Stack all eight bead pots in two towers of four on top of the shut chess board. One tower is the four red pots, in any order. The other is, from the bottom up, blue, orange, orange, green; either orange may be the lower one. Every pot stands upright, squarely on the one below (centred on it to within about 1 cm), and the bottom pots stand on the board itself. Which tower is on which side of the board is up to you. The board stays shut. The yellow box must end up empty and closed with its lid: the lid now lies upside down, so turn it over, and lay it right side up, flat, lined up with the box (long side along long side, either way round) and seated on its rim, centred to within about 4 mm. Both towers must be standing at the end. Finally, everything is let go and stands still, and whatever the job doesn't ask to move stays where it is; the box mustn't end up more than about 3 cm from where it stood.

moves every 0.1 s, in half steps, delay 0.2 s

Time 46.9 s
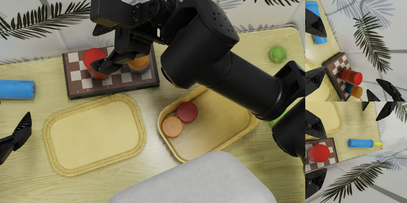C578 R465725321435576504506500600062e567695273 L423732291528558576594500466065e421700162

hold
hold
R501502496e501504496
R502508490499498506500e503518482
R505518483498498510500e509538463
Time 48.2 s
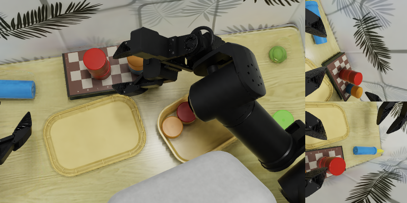C578 R480741307428569504503498600061e574714242 L423732291528558576594500466065e421700162

R604582419497500481500e528510377
R602572421496500479500e526502389
R588560427495500481500e523494409
R568542441497498485500e516492432
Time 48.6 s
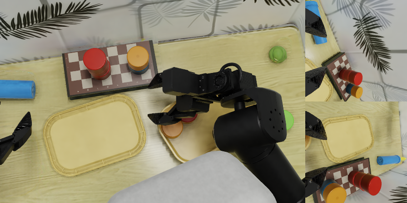C578 R501757293438578503503498600061e579717219 L423732291528558576594500466065e421700162

R544526461496498491500e509494459
R519510485e503498484
R506502499
hold
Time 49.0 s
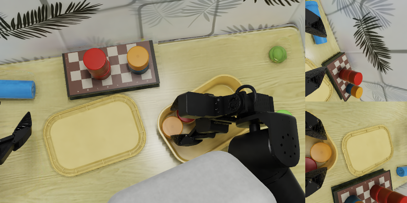C578 R510762285443582500502500600061e582717209 L423732291528558576594500466065e421700162

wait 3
R501520496500492500500
R499540494500482500500
R505544497500488498500e538492525
R506532503e535492521
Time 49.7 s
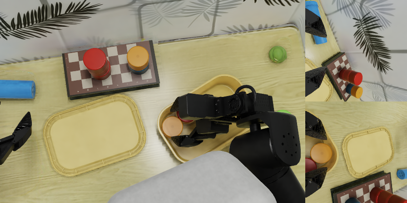C578 R509766283443582497495500600061e583716210 L423732291528558576594500466065e421700162

R504526499
R500524498
R500516498500500500479
R500508498500500500479
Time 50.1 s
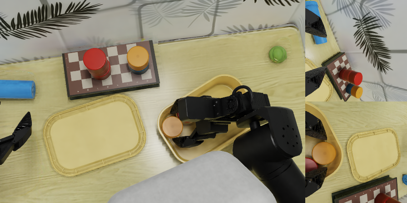C578 R510771284443582497494500600061e587715212 L423732291528558576594500466065e421700162

R500502498500500500484
R500502500498500500488
R500502500498500500488
R500502500500500500488
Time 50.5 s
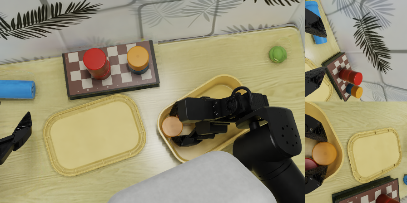C578 R510772284443582497493500600053e588715212 L423732291528558576594500466065e421700162

R502468498
R504434499
R501410504e525494531
R501408508e528492546
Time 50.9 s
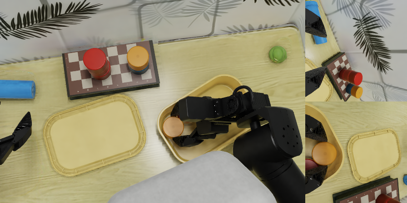C578 R511766283444582496494501600053e588715214 L423732291528558576594500466065e421700162

R486414530502502498490
R472422554502508500490
R460440566504510503490
R462460566504510501490e486490589
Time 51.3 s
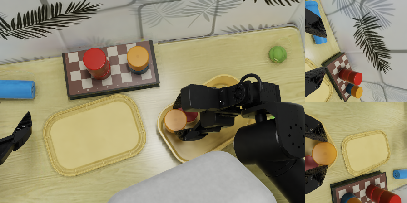C578 R509750288444583497498501600053e590714224 L423732291528558576594500466065e421700162

R462470562502510500490e492484592
R480480543
R476480540502504500490
R468478551500510500490
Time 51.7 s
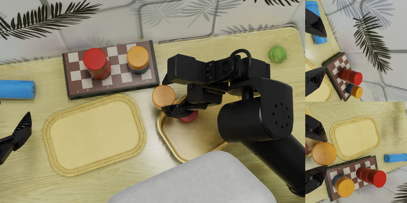C578 R503744300444583503505500600053e585713239 L423732291528558576594500466065e421700162

R462470564500512500490e474476579
R475480538e498476558
R482478543502504498490
R475478550502508500490
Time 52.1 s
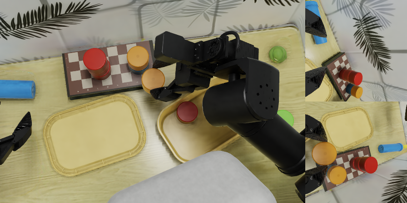C578 R498740309444582506511500599053e580711249 L423732291528558576594500466065e421700162

R468474553502508500490
R474480542500506500490
R480496531500506500490
R486510524e491492515
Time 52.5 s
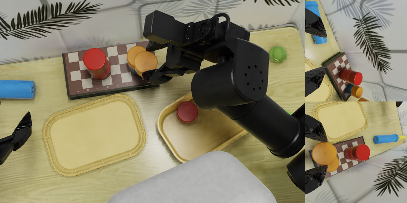C578 R493737318444583509517500599053e576708256 L423732291528558576594500466065e421700162

R489514518500504500490e498494510
R495510517
R492508513
R492506511
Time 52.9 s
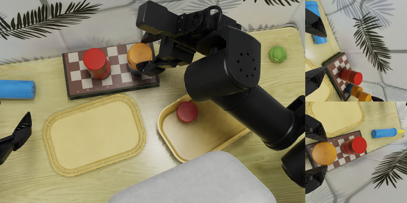C578 R491740322445583511520500598053e573707259 L423732291528558576594500466065e421700162

R494504513502502500490
R494506513
R492506511500502502490
R497504506
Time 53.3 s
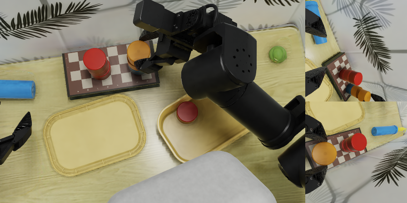C578 R489741325445583512520499598053e572707259 L423732291528558576594500466065e421700162

hold
hold
hold
hold
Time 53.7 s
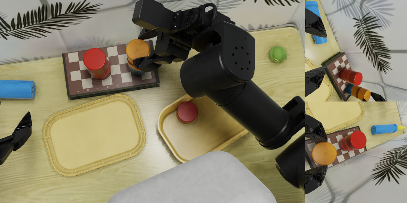C578 R489742325445582512521500598053e571707258 L423732291528558576594500466065e421700162

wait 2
R498504500
R499512496
R499516496
R501516496
R500508500500500500514
R500504500500500500514e507496505
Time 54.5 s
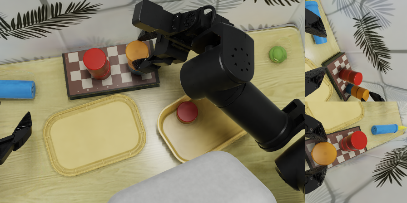C578 R489744325444582512521500598053e571708257 L423732291528558576594500466065e421700162

R500502500500500500511
R504500501500500498505
hold
hold
